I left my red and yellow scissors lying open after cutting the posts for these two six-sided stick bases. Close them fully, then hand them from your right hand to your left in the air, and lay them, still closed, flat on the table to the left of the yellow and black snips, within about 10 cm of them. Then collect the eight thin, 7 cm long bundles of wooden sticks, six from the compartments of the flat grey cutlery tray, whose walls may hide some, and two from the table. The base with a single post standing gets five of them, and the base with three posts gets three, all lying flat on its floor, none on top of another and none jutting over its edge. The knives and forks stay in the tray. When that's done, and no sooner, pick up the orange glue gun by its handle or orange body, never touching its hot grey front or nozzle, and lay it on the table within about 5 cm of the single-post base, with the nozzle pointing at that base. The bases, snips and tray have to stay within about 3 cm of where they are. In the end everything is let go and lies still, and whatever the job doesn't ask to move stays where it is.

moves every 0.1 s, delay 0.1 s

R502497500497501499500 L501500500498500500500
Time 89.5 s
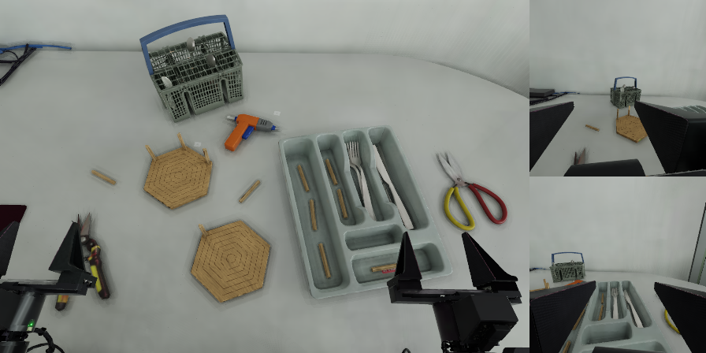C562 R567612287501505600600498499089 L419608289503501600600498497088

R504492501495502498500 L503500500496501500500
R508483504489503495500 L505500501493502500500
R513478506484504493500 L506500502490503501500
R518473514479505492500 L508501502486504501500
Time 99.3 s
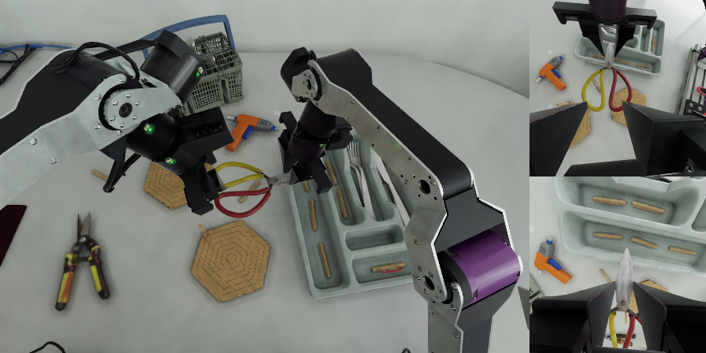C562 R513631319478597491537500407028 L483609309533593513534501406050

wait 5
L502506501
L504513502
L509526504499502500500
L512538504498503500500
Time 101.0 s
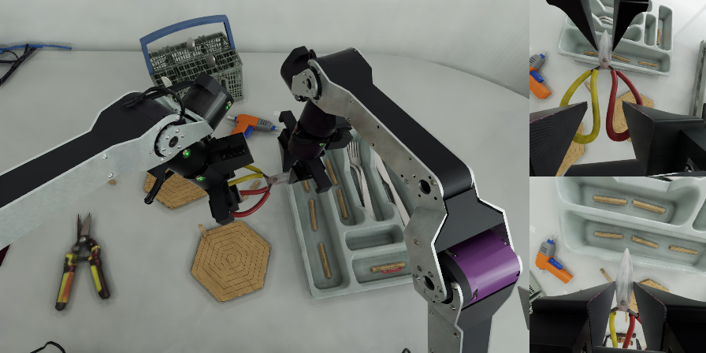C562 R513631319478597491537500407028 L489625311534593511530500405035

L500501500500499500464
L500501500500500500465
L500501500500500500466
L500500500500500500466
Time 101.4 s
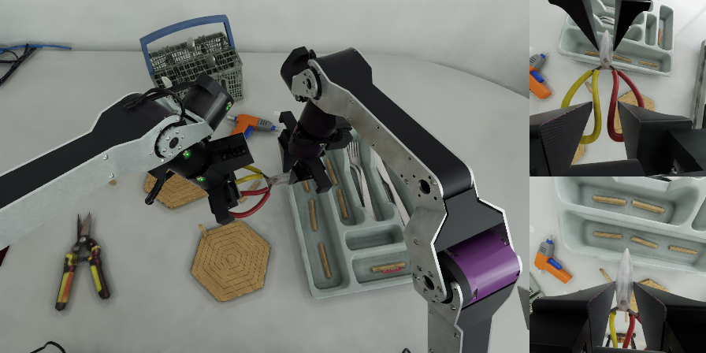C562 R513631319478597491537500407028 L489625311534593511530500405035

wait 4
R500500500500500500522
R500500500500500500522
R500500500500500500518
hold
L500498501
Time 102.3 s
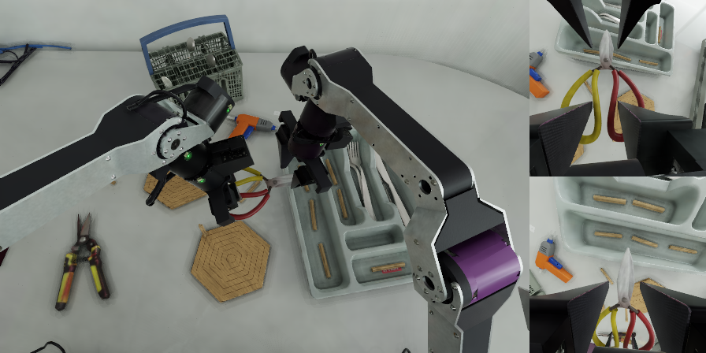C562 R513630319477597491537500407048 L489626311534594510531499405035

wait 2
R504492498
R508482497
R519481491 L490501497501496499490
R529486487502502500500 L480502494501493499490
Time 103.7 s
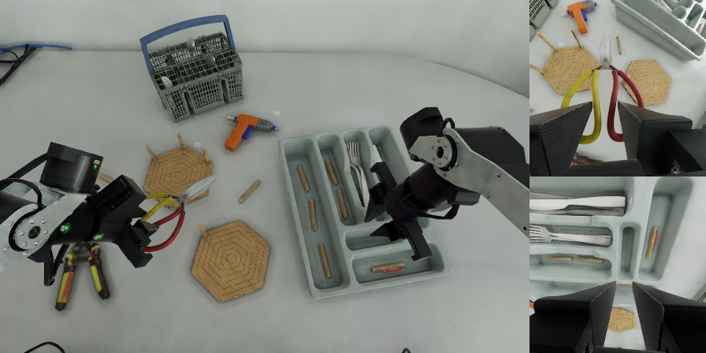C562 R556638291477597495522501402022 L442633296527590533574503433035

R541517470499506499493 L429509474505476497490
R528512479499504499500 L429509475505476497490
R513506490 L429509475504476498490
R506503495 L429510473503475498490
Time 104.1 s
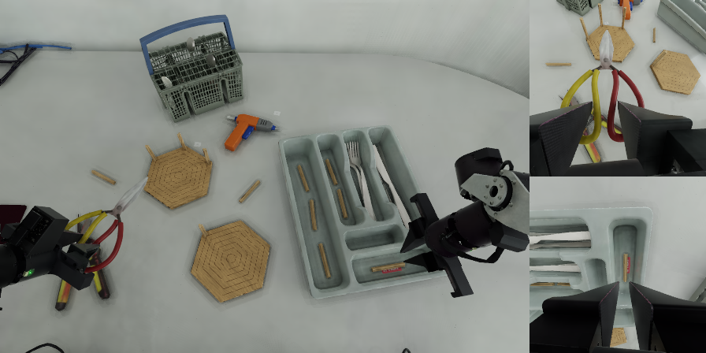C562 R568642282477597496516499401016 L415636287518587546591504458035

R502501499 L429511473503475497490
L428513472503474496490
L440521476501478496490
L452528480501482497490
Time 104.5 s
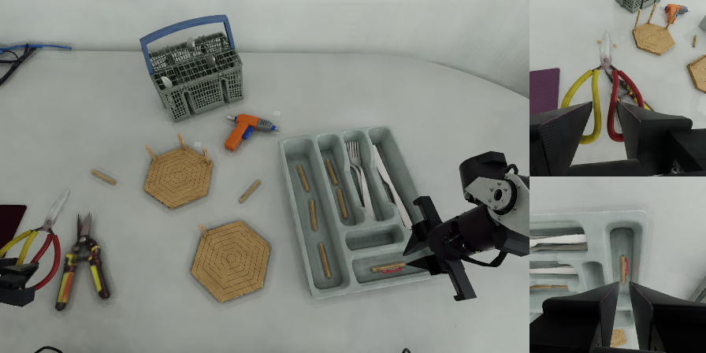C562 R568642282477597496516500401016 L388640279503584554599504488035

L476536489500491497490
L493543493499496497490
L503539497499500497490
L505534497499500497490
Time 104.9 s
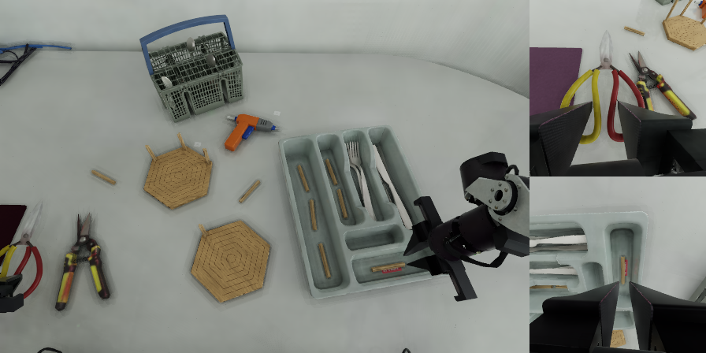C562 R568642282478597496516500401016 L381653276500584554600503495035

L504525498
L504519499
L503511499500500498514
L503506499500500498512
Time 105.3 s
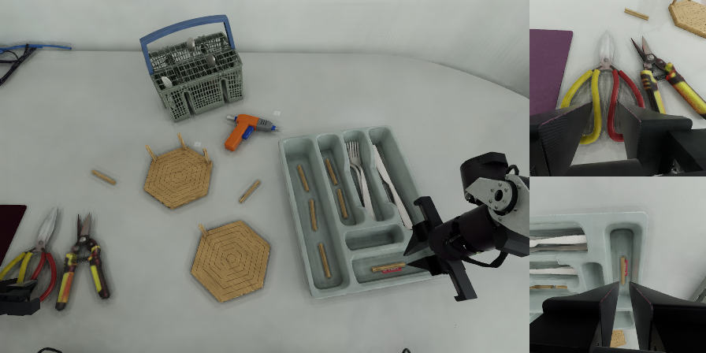C562 R568642282478597496516500401016 L382660276501584554600502495036

L502502500500500499509
L502502499
L502502499
L501502499
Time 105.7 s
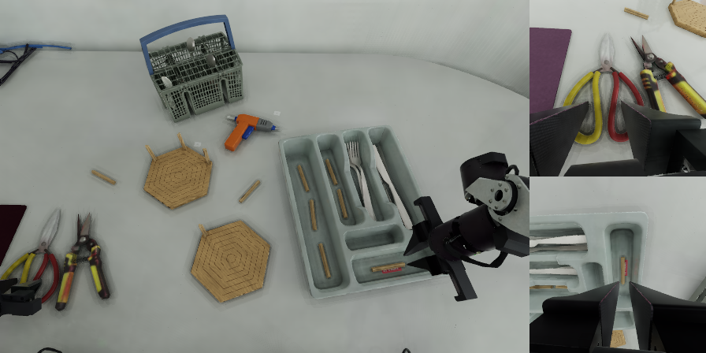C562 R568642282478597496516500401016 L382660276501584554600502495046

L501502499
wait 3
L499491501
L498481503
L499461502
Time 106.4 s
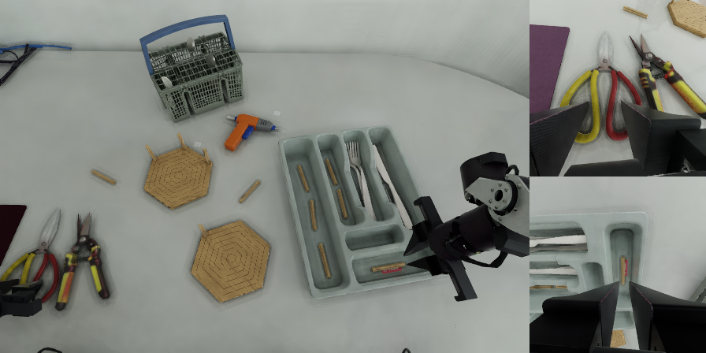C562 R568642282478597496516500401016 L382658276503585553600499496046

L500446501
L514451503500500503500
L528463505499499503500
L551482505496500502500
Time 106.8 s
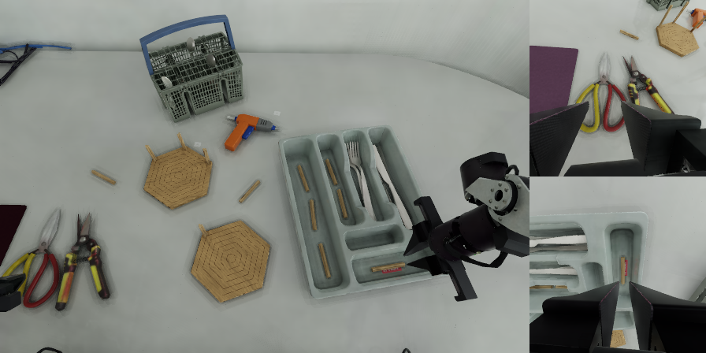C562 R568642282478597496516500401016 L388642276502586551600498499046

L565492507495501501500
L575498507495504501493
L577499506494504501493
L581500506493503500493
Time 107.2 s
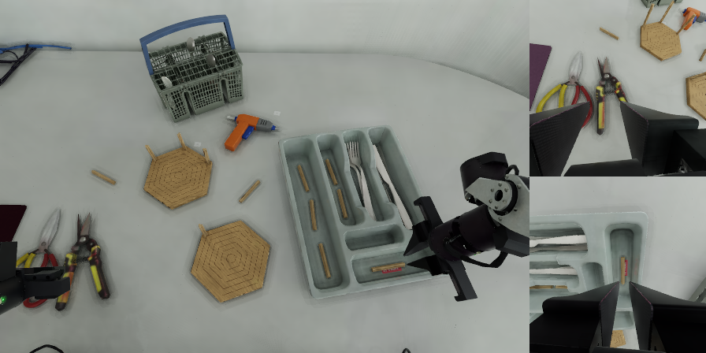C562 R568642282478597496516500401016 L410640279501589545600497504039

L588500506492503500500
L594500506491503500500
L599501505490503500500
L601503504489504500495
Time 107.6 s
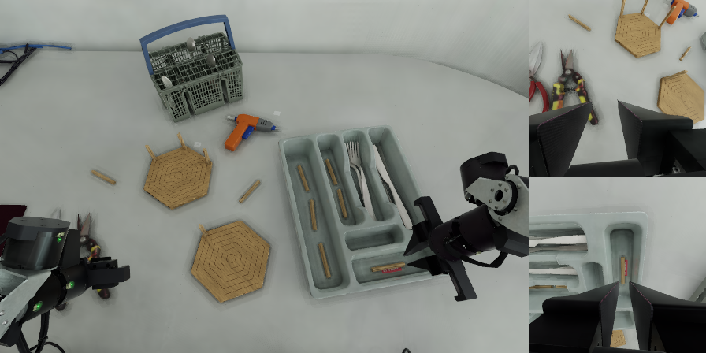C562 R568642282478597496516500401016 L436640281503593538599493508036

L597505503489504501495
L585506504490504502494
L575506505491502502500
L572505506492500501495
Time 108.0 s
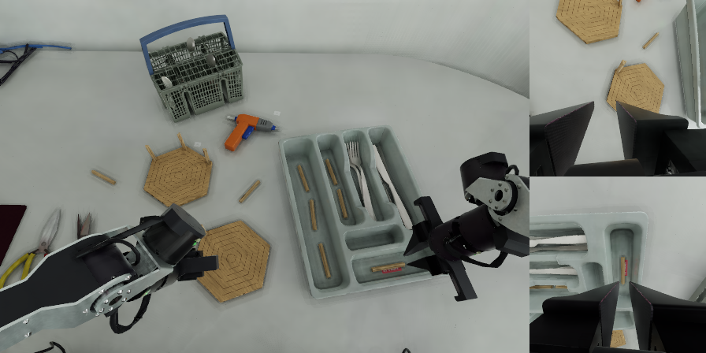C562 R568642282478597496516500401016 L469641282505596526599493509028

L574505505492500501500
L574505505491500500500
L575505506491499500500
L574505507492499500494
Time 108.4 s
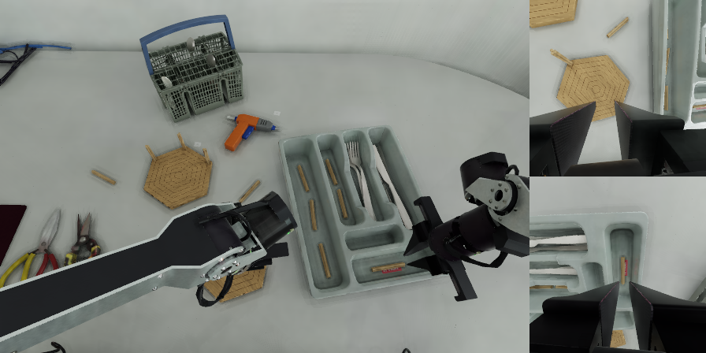C562 R568642282478597496516500401016 L497641284505599516599493512025

L575505507492499499494
L571506506493499499495
L570506506493499499500
L556506504494499499500
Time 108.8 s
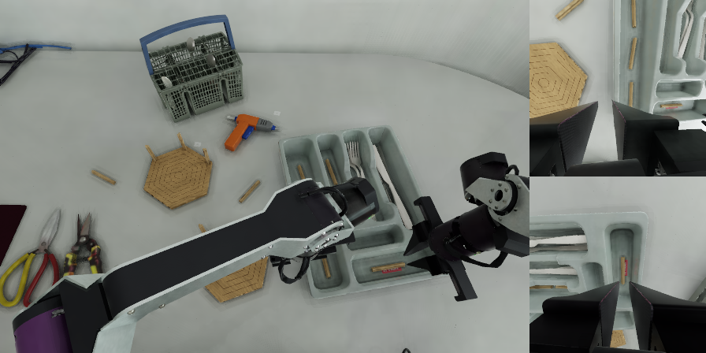C562 R568642282478597496516500401016 L521641286506600507599493514018

L546506503495499499500
L530506502497499500500
L517506500
L509506499
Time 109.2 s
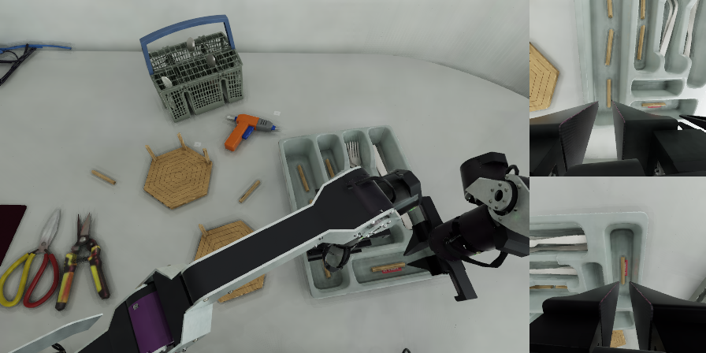C562 R568642282478597496516500401016 L532641287507600504598492516018

L503504498
hold
L499499498
L499499498
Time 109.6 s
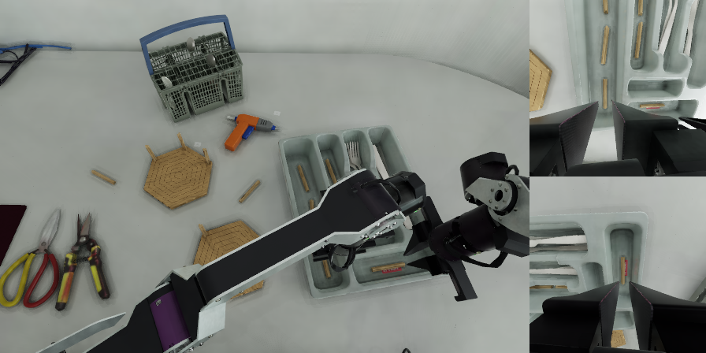C562 R568642282478597496516500401016 L533643287507600504598493516018

hold
hold
hold
R499508501 L501507500
R497515501 L502515499
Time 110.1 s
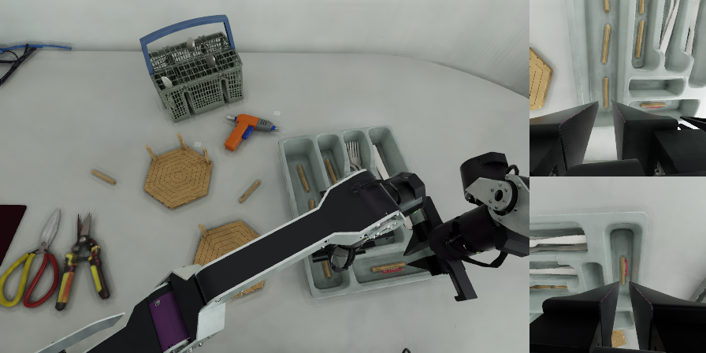C562 R568643283478598497516501401016 L533643286507600503598493516018

R497529500499501501500 L501529499
R497539498 L500539498
R497535496 L498536498
R497527495 L496528498
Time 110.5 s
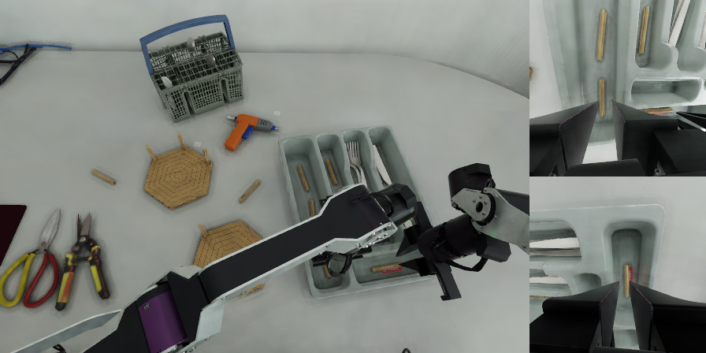C562 R568655283478598498516501401016 L534655286507600503598493516018

R498517497 L498517499
R498512498 L499511500
R498507498 L500506500
R498504499 L500504500
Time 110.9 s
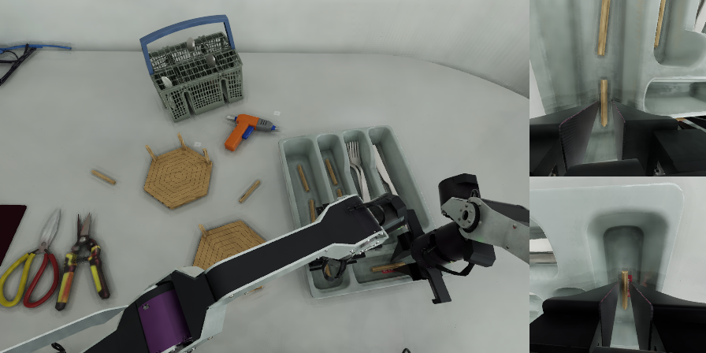C562 R568659283478597497516501401016 L534659286507600503598493516018

R498504499500500500484 L500504500500501500481
R498504499499500500484 L500504500500501500481
R498504499499500500494 L499503500500500500494
R498504499499500501494 L499503500500500501494
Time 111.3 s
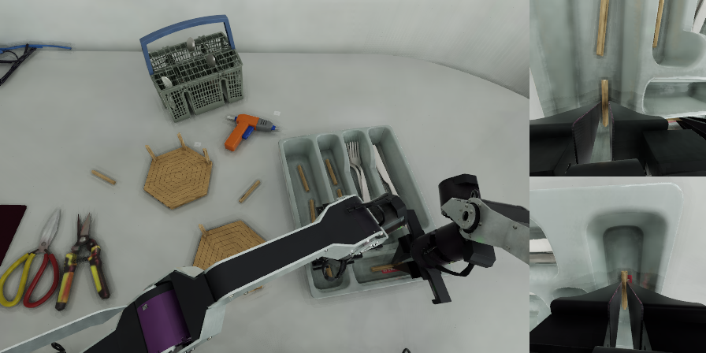C562 R568659283478598497515501401007 L534659286508600504598492516007

R498496500499500501494 L500495501500500501494
R498488502 L502487502
R498471501 L500469501
R498456501 L501454501
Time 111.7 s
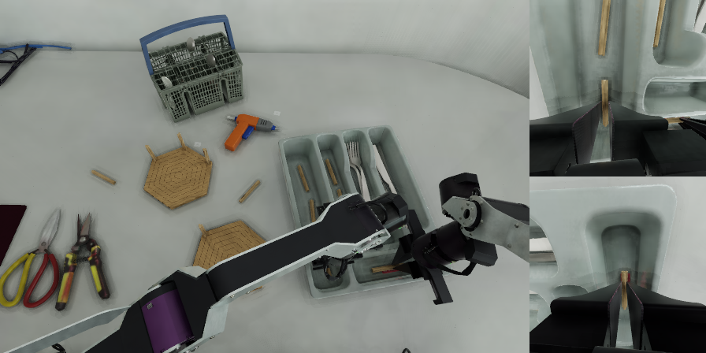C562 R568655282477597495515498401007 L533656286504600502599496516007

R499459502 L502455502
R499469503 L503465502501500497494
R499485502 L501484501
R498494501 L501496501
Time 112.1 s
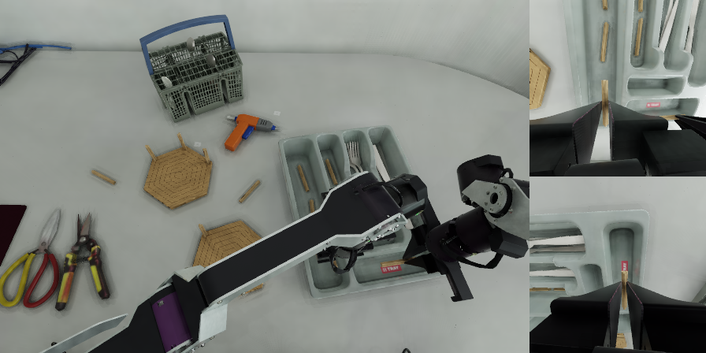C562 R568643283478597497515500401007 L534642286507600503598492516007

R498498500
R498498500 L499498501
R498498500 L499497501
R498499500 L499497501
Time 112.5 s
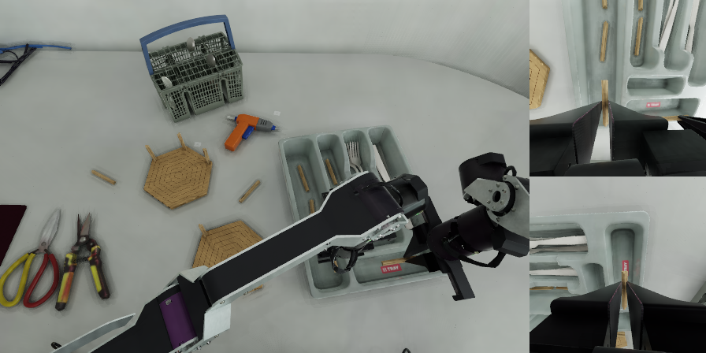C562 R568643283478597497515500401007 L534643286507600503599493516007

L499498501
hold
hold
L500498500
hold
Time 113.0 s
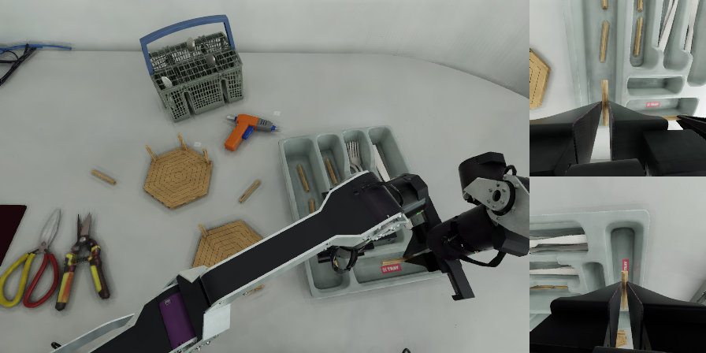C562 R568643283477597497515500401007 L534643286507600503599493516007

hold
hold
hold
hold
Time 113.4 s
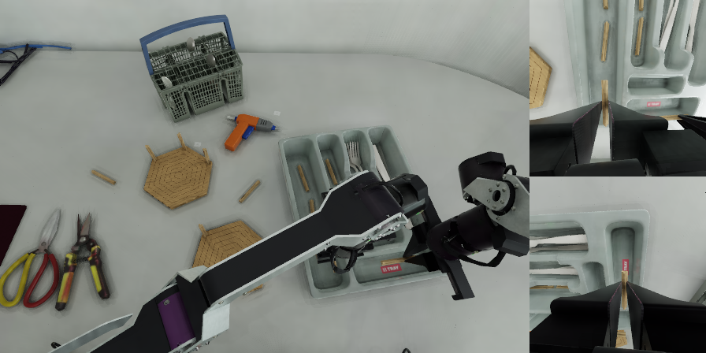C562 R568643283477597497515500401007 L533643285506600502599493516007

L493500505
L484499509500501500494
R494499500500496500493 L461496518500502502494
R487499500500493500493 L447492528500503501494
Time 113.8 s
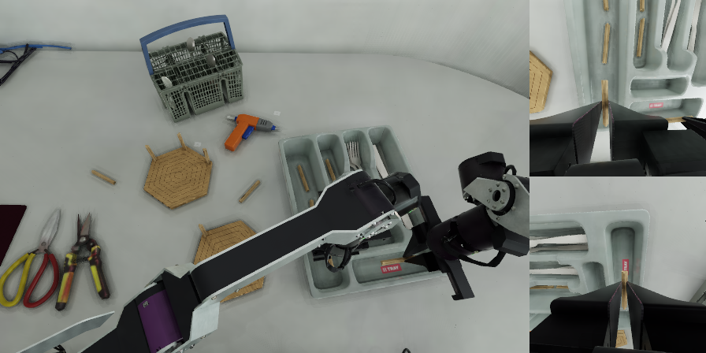C562 R567643283477597496516500401007 L529644288507600503599493511007

R473498501500486500493 L436492533500502502494
R462497501500480500494 L433492534499501501494
R451498501501475500493 L433495533499501501494
R445499501500472500493 L434497533500502501494
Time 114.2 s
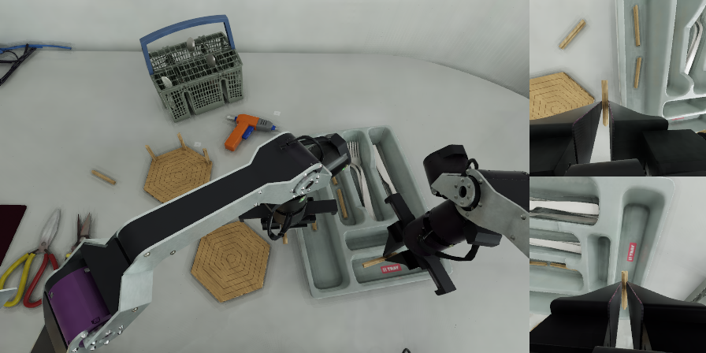C562 R553642283479597491539500408007 L505642302505600502600495505007

R443500501500470500493 L434500533500502502494
R443502501500470499493 L435501533499502502494
R443503501500471499493 L434501534499501501494
R443504502500471499493 L434502534500501501494
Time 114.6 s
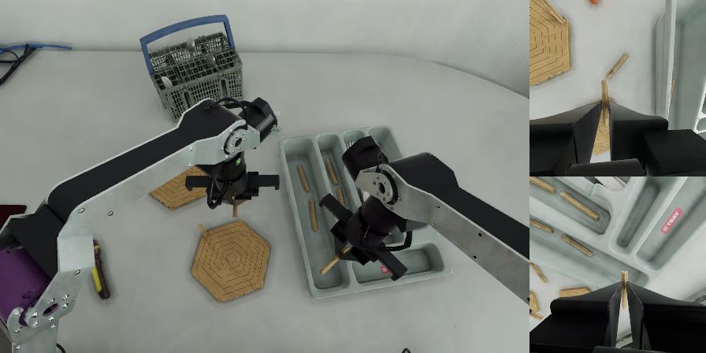C562 R531641284484597484572501430007 L481642315503600501600497499007

R443505503500471499493 L435502534500501501494
R443505503500471500493 L436502534500502502494
R448507503500473500493 L436504533499502502494
R453508503500474499493 L437507532499501502494
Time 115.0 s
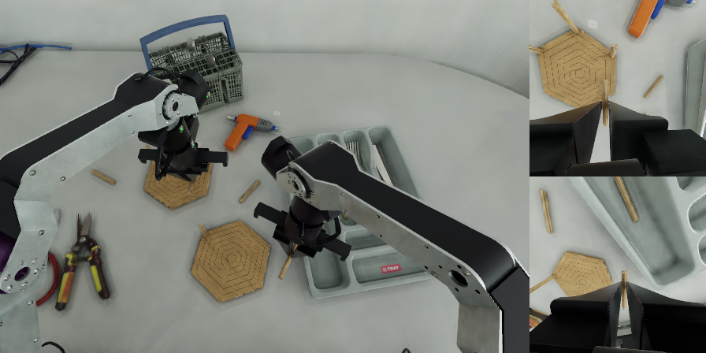C562 R509643285490597479593501463007 L457643329502600501600498492007

R466512503500482499493 L453519523
R475515503501489499493 L469529514499499502494
R488524503501495499493 L486534505
R494531502 L495534500
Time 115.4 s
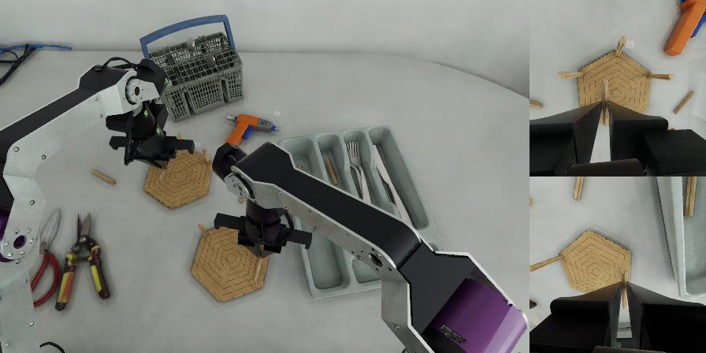C562 R499648286495597478598501480007 L444650337502600501600498492007

R499529501 L497525498
R503524499 L497517498
R502516500 L498509499499500501514
R501512501 L498504500500500501511
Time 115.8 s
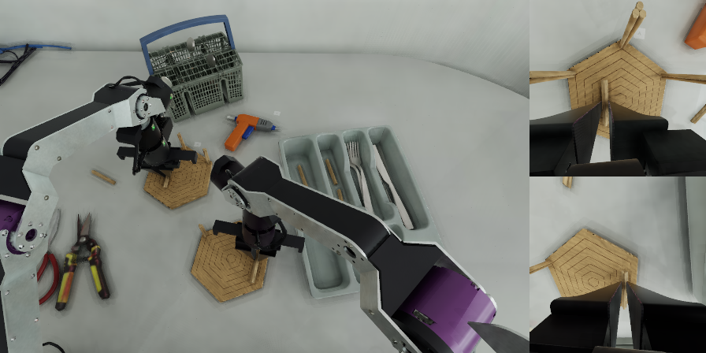C562 R498656286495597478598500480007 L444657336501600500600499492009

R501507501500499500514 L498502500500500501507
R502505501500499500510
R502503501500500500507
R501502501
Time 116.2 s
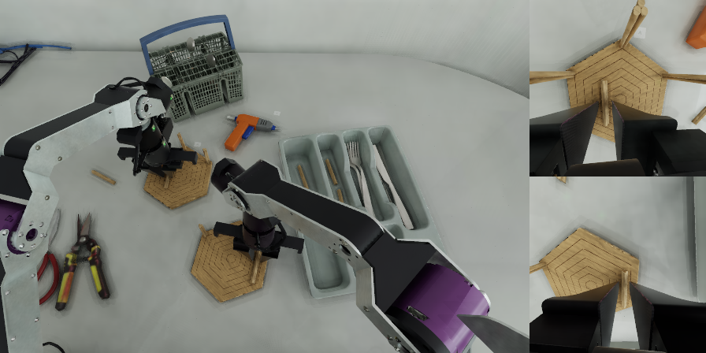C562 R498657286495597477598500481017 L444658336501600500600499492017

R501502501
R501502501
R501502501
hold
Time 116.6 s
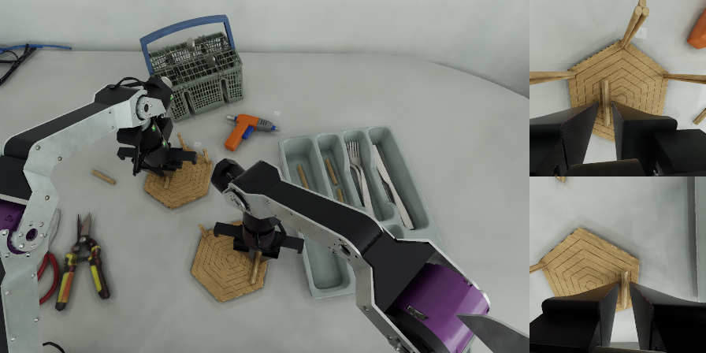C562 R498658286495597478598500481017 L443658336501600500600499492017

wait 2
R499491502 L500491502
R498481503 L501482504
R500464503 L499465503
R501451504 L497452501
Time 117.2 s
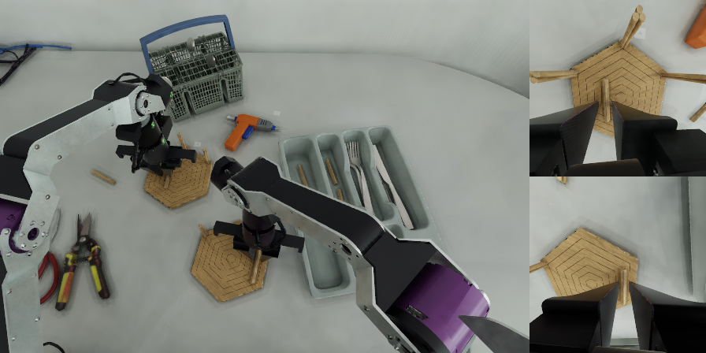C562 R499653285497597476598498481017 L443653336500600498600500492017

R508457520504495502500 L492459501502494500500
R515471535507491502500 L486471503503489500500
R526488551508489500500 L474486500501478500500
R531498559508487500500 L465494498500469500500
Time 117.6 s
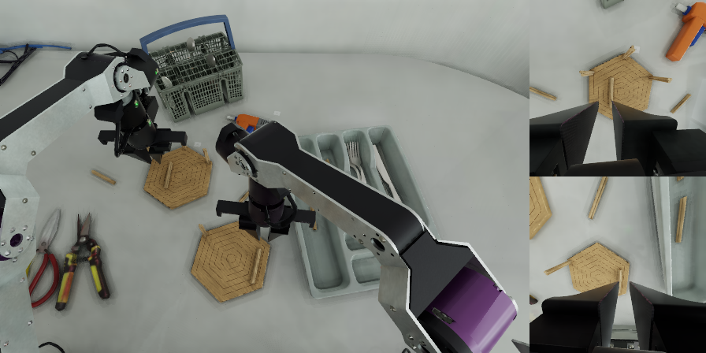C562 R504641297497599483600502494017 L439641336500600501600500508017

R533502564508487500500 L458498498500465500500
R533503564508487500500 L455500499500464500500
R531502561507488500500 L454501500500464500500
R530502559507489500500 L454501500501464500500
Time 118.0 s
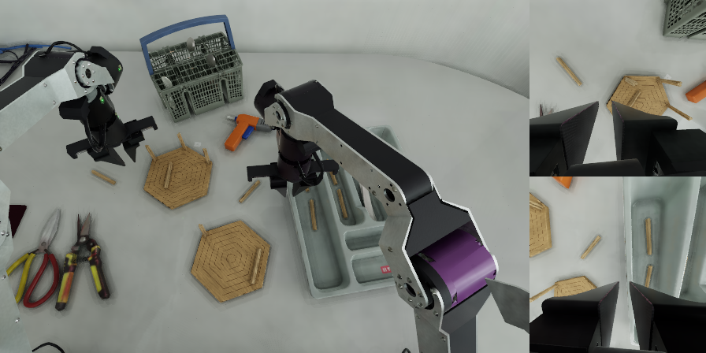C562 R518642321499600494599502516017 L422642336500600499584500555017

R523502545506492500500 L457501500501465500500
R515501531504495500500 L459502499500467500500
R506499514502497500500 L469501500500476500500
R501498505 L479501500500484500500
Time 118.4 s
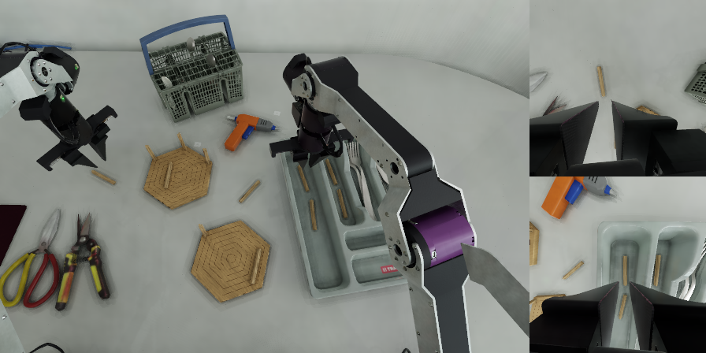C562 R525643335499600500597501524017 L407643336500600500552500585017

R500498500 L490500500500492500500
R499498500 L497500500
R499498499
R500498499
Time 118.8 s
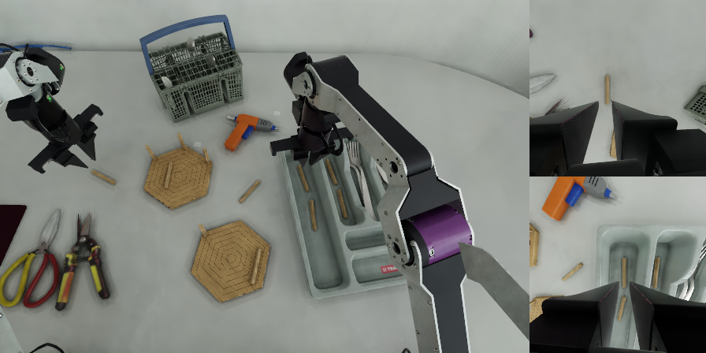C562 R525643335499600500597501524017 L404643336500600500546500589017

R500498500
hold
R500507499 L499507501
R501514499 L499515501500501500500
R501529499 L499531502
R501539499 L499543500
R501536497 L500540497
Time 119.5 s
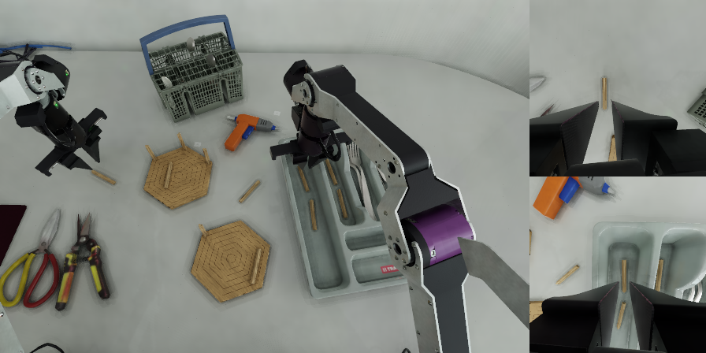C562 R525651335499600502597501525017 L404651338500600502547498588017

R501529497 L501532496
R501519498 L500520498
R500513500 L500513500
R500507500 L500506501
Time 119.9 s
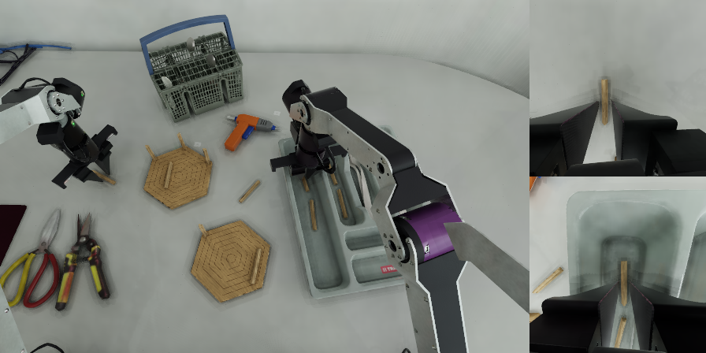C562 R525659334500600500597501524017 L404660336500600500547500588017

R500504500 L500504501
R500504500500500500483 L500504500500501500483
R500505500500500500483 L500504500500501500483
R500504500499500500494 L500504498499500500494
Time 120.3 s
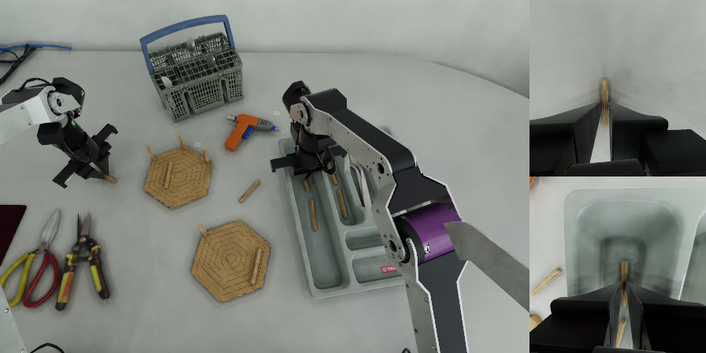C562 R525659335500600500597500524007 L404660337500600501547499588007

R499504500499500500494 L500504498499500500494
R499496501499500500494 L500496500500500500494
R499488501 L500488501
R500470500 L500471501
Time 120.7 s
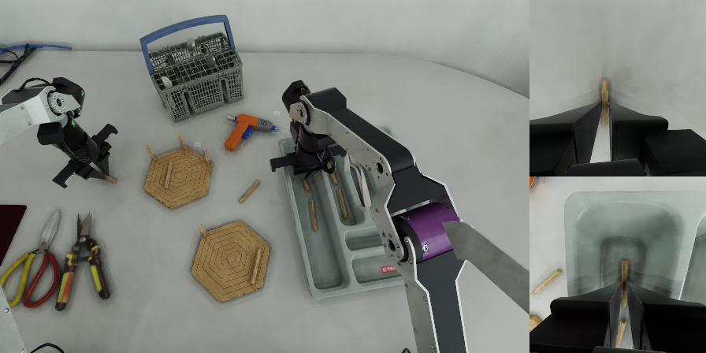C562 R525659334500600499597500525007 L404660336500600500547500588007

R500453501 L500456501
R498453503 L499456504
R498462503503500501493 L499463505503500500494
R499479501 L499479503
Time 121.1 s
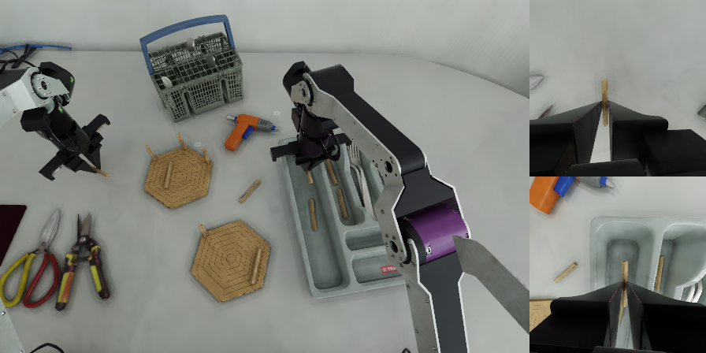C562 R525645334500600499597500525007 L404648336501600499547500588007

R499490501 L500490502
R499494500 L500494501
R499496500 L500494501
R500496499 L500495501
